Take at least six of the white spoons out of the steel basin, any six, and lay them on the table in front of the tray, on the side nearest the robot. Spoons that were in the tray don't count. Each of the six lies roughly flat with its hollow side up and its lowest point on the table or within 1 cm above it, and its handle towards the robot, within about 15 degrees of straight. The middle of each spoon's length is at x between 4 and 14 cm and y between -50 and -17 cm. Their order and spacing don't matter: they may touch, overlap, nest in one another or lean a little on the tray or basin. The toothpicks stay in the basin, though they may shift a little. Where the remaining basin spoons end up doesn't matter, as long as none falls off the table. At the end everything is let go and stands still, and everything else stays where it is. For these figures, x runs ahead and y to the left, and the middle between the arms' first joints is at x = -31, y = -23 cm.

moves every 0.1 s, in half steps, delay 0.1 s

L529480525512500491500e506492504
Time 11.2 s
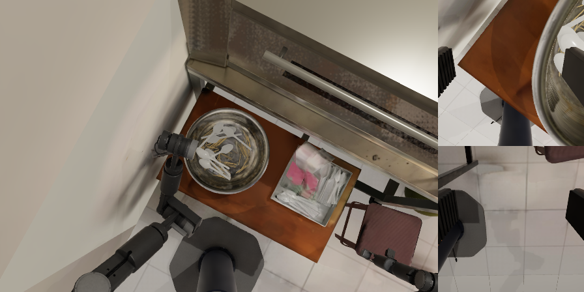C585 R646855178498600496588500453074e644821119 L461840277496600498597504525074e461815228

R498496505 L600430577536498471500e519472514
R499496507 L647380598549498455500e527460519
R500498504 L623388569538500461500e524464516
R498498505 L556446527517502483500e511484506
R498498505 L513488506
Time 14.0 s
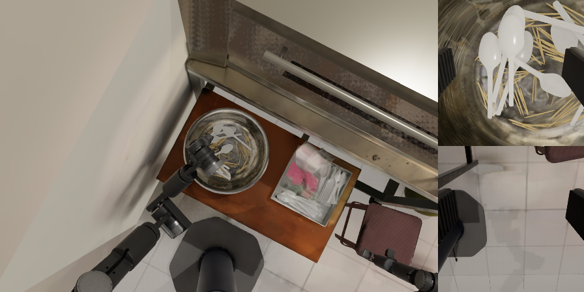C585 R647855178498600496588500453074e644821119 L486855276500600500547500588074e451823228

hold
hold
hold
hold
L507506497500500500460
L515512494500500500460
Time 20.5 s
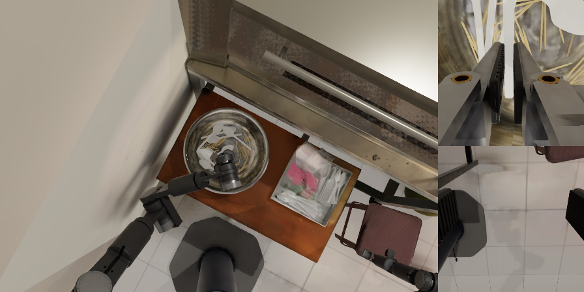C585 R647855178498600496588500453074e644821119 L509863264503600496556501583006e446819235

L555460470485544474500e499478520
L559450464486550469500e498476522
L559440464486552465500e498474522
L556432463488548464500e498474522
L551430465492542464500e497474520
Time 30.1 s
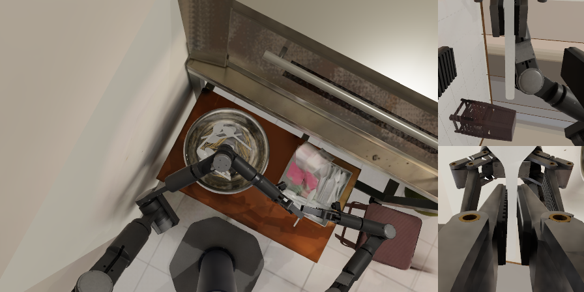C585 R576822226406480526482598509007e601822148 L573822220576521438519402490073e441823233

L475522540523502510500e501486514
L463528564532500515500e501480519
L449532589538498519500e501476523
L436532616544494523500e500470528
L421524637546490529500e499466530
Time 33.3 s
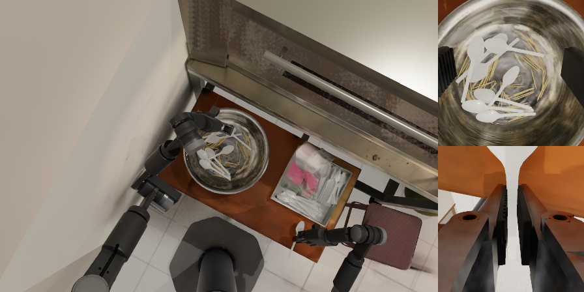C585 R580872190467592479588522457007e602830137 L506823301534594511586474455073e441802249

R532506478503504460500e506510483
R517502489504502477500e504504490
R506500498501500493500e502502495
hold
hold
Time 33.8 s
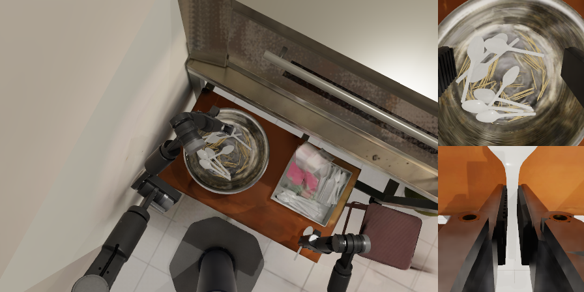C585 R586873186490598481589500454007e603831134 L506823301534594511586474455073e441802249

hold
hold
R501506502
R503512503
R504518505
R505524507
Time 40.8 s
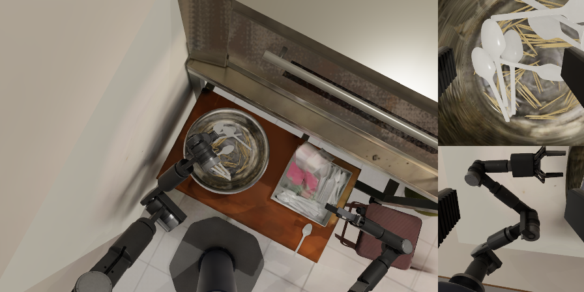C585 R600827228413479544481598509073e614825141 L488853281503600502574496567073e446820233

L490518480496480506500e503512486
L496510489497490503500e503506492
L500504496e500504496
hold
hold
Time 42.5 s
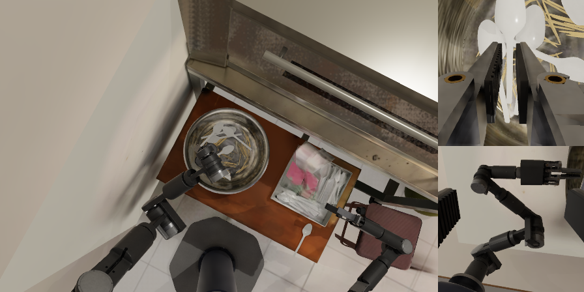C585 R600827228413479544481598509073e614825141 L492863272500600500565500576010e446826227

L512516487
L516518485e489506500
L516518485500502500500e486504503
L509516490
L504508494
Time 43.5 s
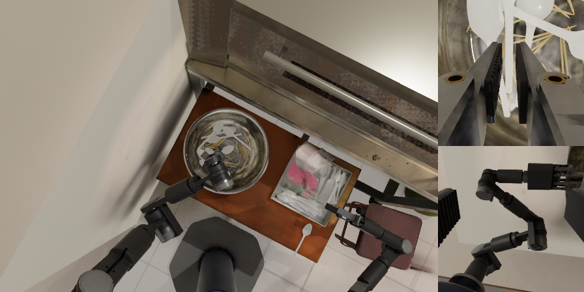C585 R600827228413479544481598509073e614825141 L498870266500600500565500576010e445828225

L501508497
L501508497
L502510499
L501510497
L501508497e486498508
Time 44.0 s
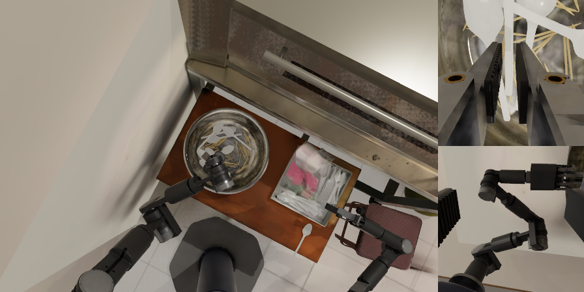C585 R600827228413479544481598509073e614825141 L499873266500600500566500575010e443829225

L502508499e485498510
L497506503
L499506498
L499506498
L500506500
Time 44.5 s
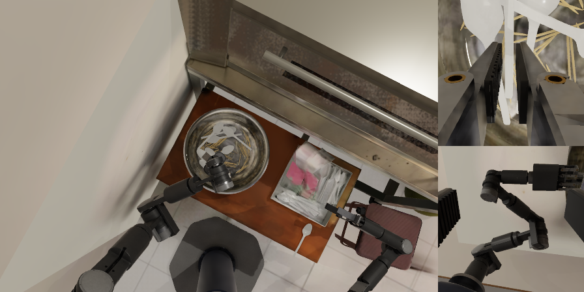C585 R600827228413479544481598509073e614825141 L499874265500600500566500575010e442829226

L500504500
L500504500
L502504499
L501504497e490498508
L499506498e488498509
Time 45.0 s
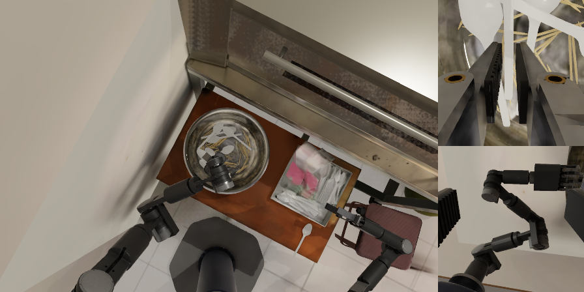C585 R600827228413479544481598509073e614825141 L500876265500600500566500576010e441829226

L497506503
L500504500
L499504498
L500504500
hold
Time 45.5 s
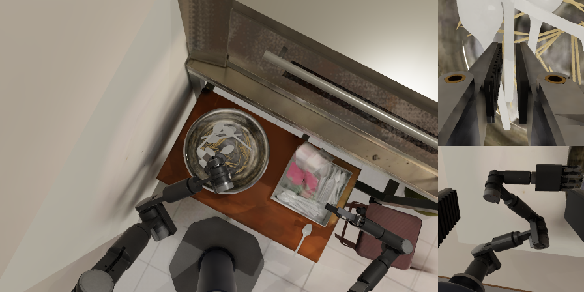C585 R600827228413479544481598509073e614825141 L500877265500600500566500575010e440829226

hold
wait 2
L500504500
L500506500
L499510503
L499514503
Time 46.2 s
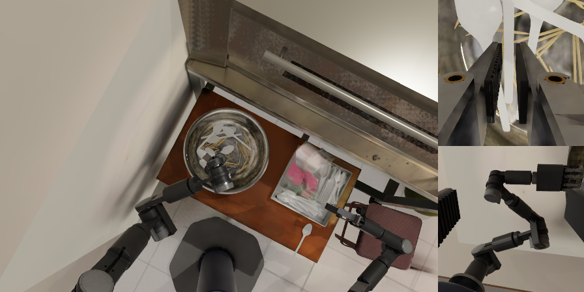C585 R600827228413479544481598509073e614825141 L500878265500600500566500576010e440829226

L498512501
L500508500
L499506498
L499506498
L497506499
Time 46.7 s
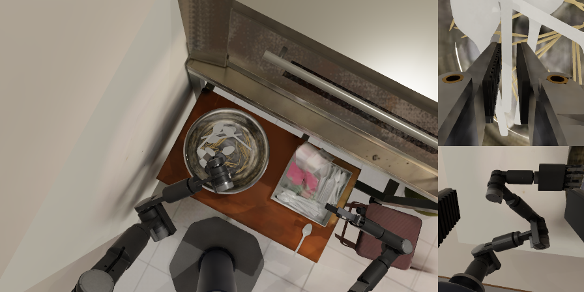C585 R600827228413479544481598509073e614825141 L500879266500600501565499576011e439830226

L497506499
L500506500
L500504500500500500495
L497506499500500500495
L499500498
L499490498
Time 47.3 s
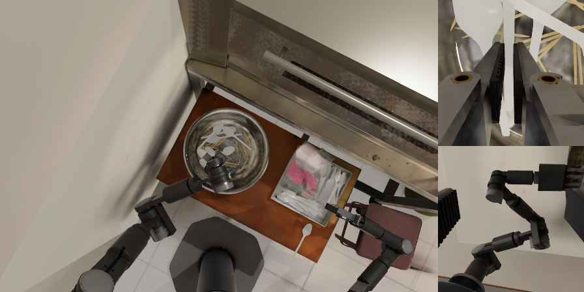C585 R600827228413479544481598509073e614825141 L500879265500600501565499576006e439830226

L500478500
L503472501e502488516
L501480502500500500506e500488515
L500480504
L503474503
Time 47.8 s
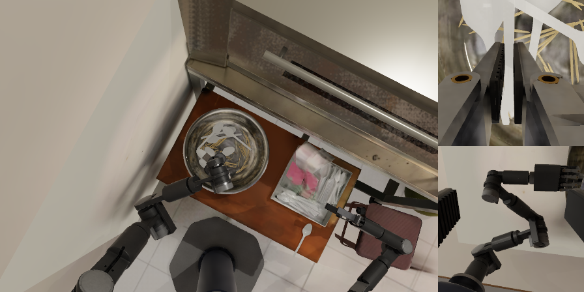C585 R600827228413479544481598509073e614825141 L499875265499600500566500576006e440828228

L503478503
L503478501
L503474501
L504478500
L505478502
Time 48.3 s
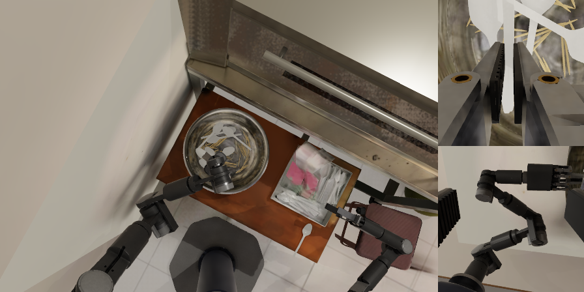C585 R600827228413479544481598509073e614825141 L499869265499600500566501575006e442826230

L503474501
L503478501
L503484503
L503486501
L503490501
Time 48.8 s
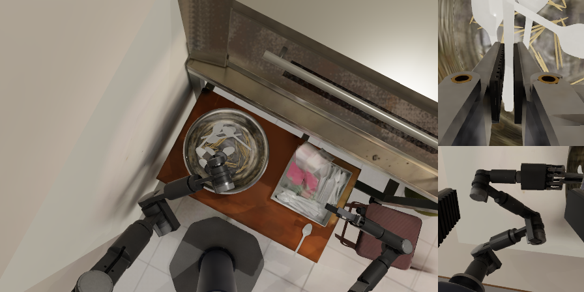C585 R600827228413479544481598509073e614825141 L500864266499600500566501575006e443824231

L503496501e495496509
Le492496507
hold
hold
hold
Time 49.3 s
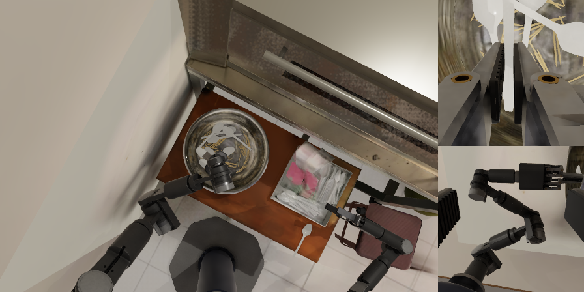C585 R600827228413479544481598509073e614825141 L500863265499600500565501576006e443823232

hold
L507498497499506496500e497498503
L526494490494520490500e497494508
L548484479487536479500e497486514
L567470469484546470500e497482520
L578456463484552465500e497476525
L579444460484554461500e497474525
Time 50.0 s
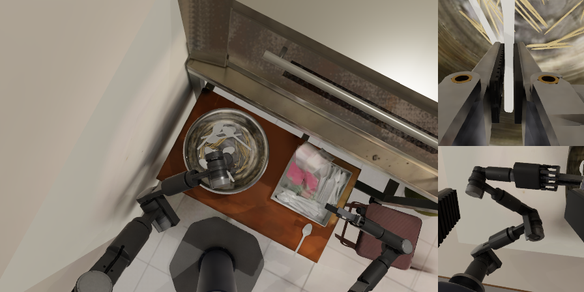C585 R600827228413479544481598509073e614825141 L513858259516598487586493551006e442820235

L574434460487552458500e496476523
L562432462491544461500e495480519
L546442471494532468500e496484517
L527462483496518480500e496490510
L507486497500504494500e498496505
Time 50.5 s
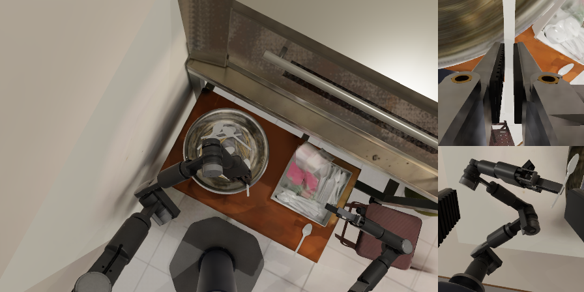C585 R600827228413479544481598509073e614825141 L530843248538586466592465515006e442815240

hold
hold
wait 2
L507500495499504498500e500500500
L521498483498510490500e501504497
L540496467496518478500e499510492
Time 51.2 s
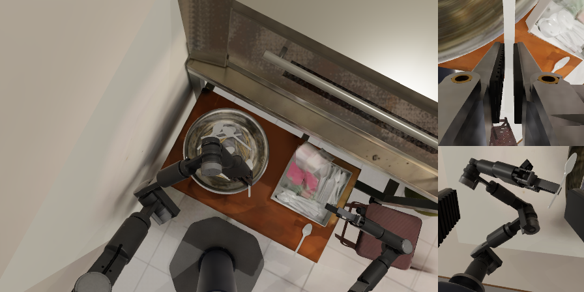C585 R600827228413479544481598509073e614825141 L532841247541584465591461512006e441815241

L557494454494524470500e498514490
L570490444494526464500e499516487
L576482437494526457500e500518483
L579474438494524453500e499520481
L580468442494520448500e499520481
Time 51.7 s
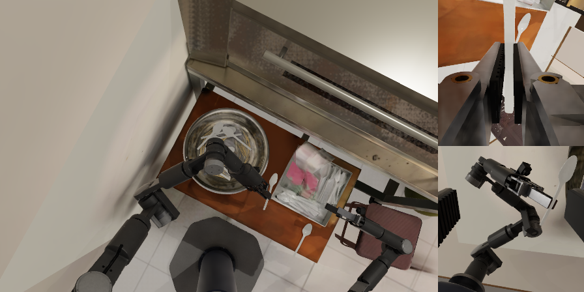C585 R600827228413479544481598509073e614825141 L550837234558565450572431494006e441818238

L575464451495516450500e497520482
L568464460497510454500e500518483
L562464473497504456500e499518481
L551468482498500462500e498516484
L541474490499498470500e499514486
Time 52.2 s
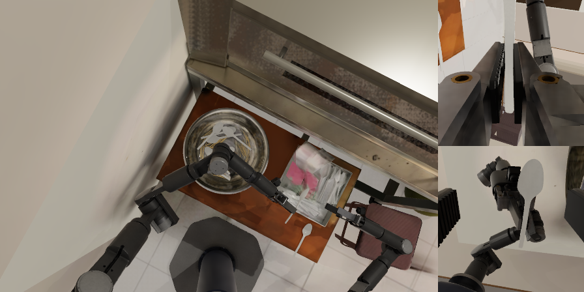C585 R600827228413479544481598509073e614825141 L570826224575532442532406489006e440823233

L531482496500498478500e500510489
L516490498497498488500e500506494
L506498498e499504496
hold
hold
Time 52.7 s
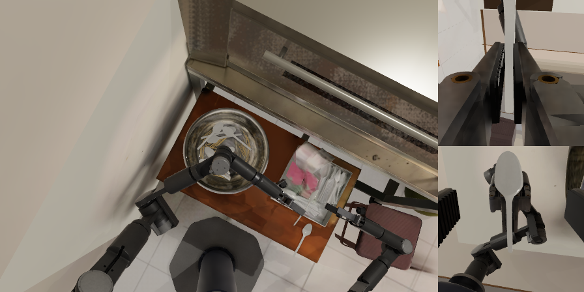C585 R600827228413479544481598509073e614825141 L575822223579521443519402490006e440825231

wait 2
R485500495501498497500e490508496
R444498484500490496500e471522486
R394492467500480496500e448536473
R364484451505474496500e437540467
R366478446506474500500e439536466
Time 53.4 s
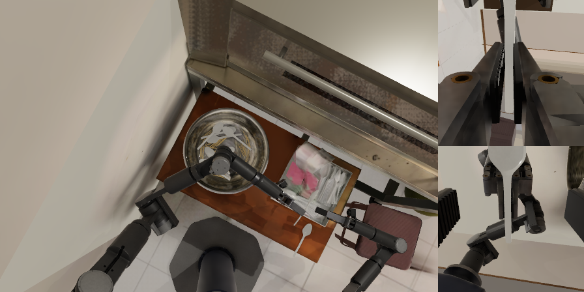C585 R587825223409481536483598509073e608829138 L575822223579521443519402491006e440825231

R406482458504482500500e458524476
R460494481502492499500e483510490
R490500496
R498500501
hold
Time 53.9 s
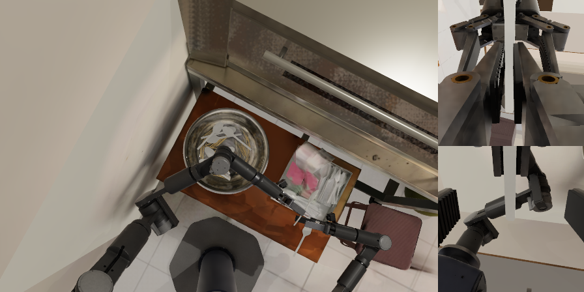C585 R571822217405480526482598509073e600834133 L575822223579521443519402491006e440825231

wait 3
R500500500500500500460
R500500500500500500460
R500500500500500500460
R500500500500500500464
R500500500500500500483
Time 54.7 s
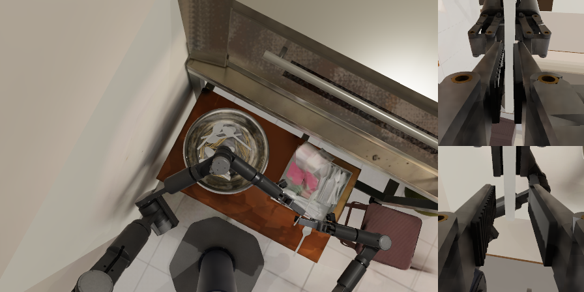C585 R571822217405480526482598509018e600834133 L575822223579521443519402491006e440825231

R500500500500500500495
hold
hold
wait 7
L500500500500500500540
L500500500500500500540
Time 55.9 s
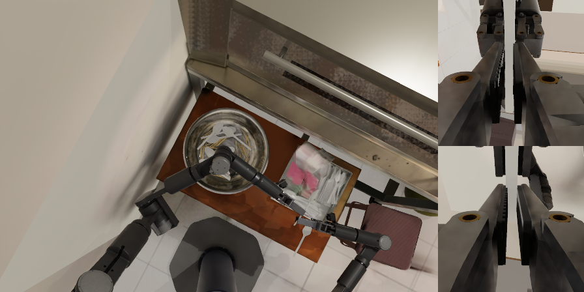C585 R571822217405480526482598509007e600834133 L575822223579521443519402491011e440825231

L500500500500500500540
L498500501500500500539
L500500500500500500527
L500500500500500500514
hold
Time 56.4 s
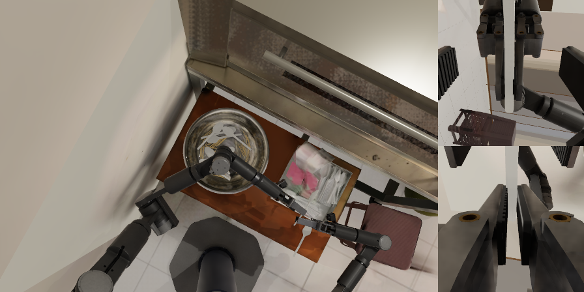C585 R571822217405480526482598509007e600834133 L575822223579521443519402491072e440825231

hold
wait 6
L497502503504500500500e501498502
L488510509519504503500e503492507
L474520521535510506500e509484516
L462522541546512507500e511476522
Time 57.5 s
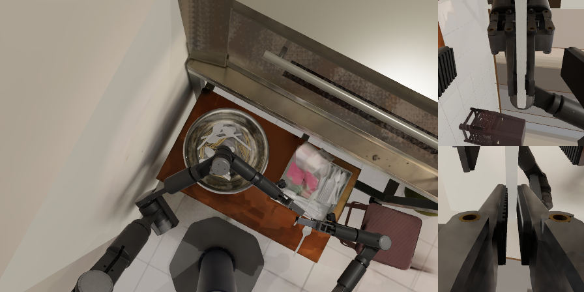C585 R571822217405480526482598509007e600834133 L573825224577528443521404481073e441824232

L452526564556512512500e513468527
L441524588563512518500e514462531
L426516611567510523500e517458532
L415500631566508525500e517456532
L406484641562504527500e514454531
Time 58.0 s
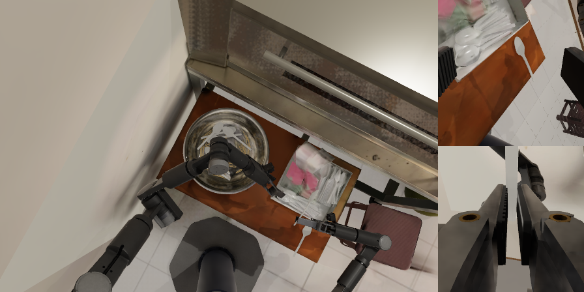C585 R571822217405480526482598509007e600834133 L555833247562569463530435430073e444815239

L399466641557498529500e514454529
L395452630550494527500e513456527
L400444611540492525500e509460522
L414446586530490522500e509466518
L434454561523492514500e507474512
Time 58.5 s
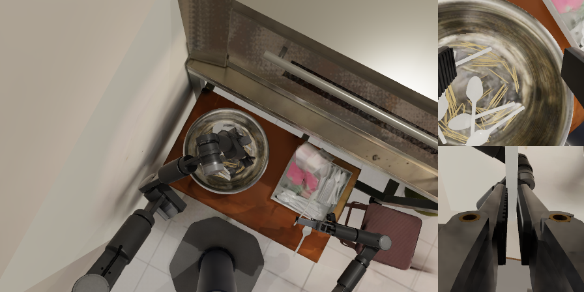C585 R571822217405480526482598509007e600834133 L527825281539592502544484412073e448804246

L461472533514496507500e503486507
L487490512e501494504
hold
hold
hold
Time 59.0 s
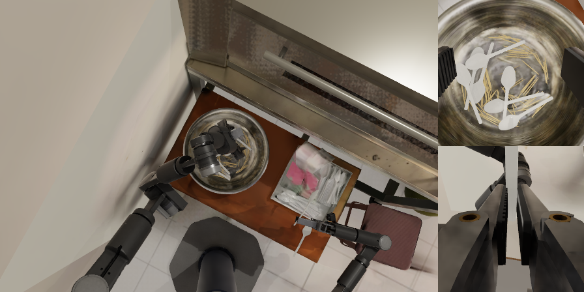C585 R571822217405480526482598509007e600834133 L520820287534593511547494412073e448802247

hold
R491506495497496497500e500500500
R467522483488486486500e503498501
R440544468477474468500e507496501
R426566450468468452500e511496500
R428588434462466438500e513496499
R444606419460468426500e515494500
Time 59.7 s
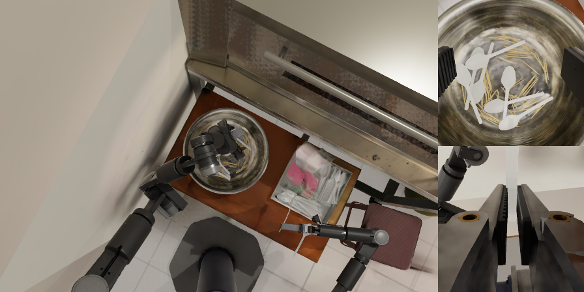C585 R557834208401511507510599486007e601833134 L520820287534593511547494412073e448802247

R472614414460474417500e518492501
R503614417464482409500e522492502
R535604426472492408500e524490501
R558586440481500410500e523492499
R568564454491506418500e523492499
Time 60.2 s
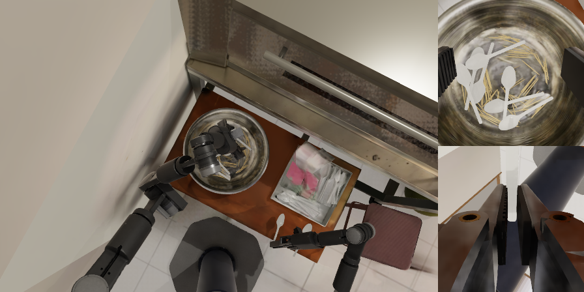C585 R557864187441577477578549462007e606831133 L520820287534593511547494412073e448802247

R569544468502508428500e521492498
R563526479507508441500e518494497
R547512488507508458500e514494499
R526504496506504478500e508496499
R510502498501500493500e504498500
